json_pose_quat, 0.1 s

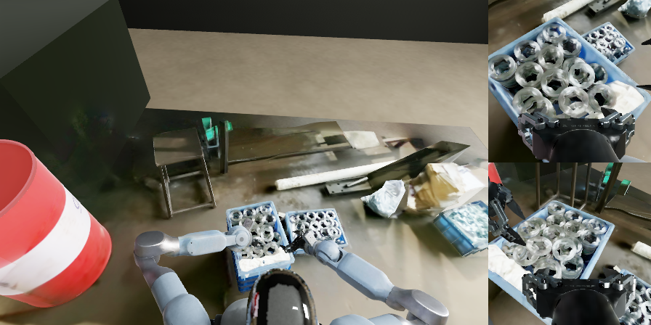R 483 -128 545, 49 47 -74, 74 -67 7, 103. L 461 39 526, 33 -26 -91, -44 -89 10, 103. Camera -64 72 1782, 65 4 -76, 7 -100 1
{"right": {"position": [0.483, -0.128, 0.545], "rotation": [0.117, -0.847, -0.391, -0.342], "gripper": 0.103}, "left": {"position": [0.461, 0.039, 0.526], "rotation": [0.095, 0.954, -0.212, 0.192], "gripper": 0.103}}

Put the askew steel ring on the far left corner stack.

{"left": {"position": [0.463, 0.038, 0.523], "rotation": [0.095, 0.953, -0.212, 0.192]}}
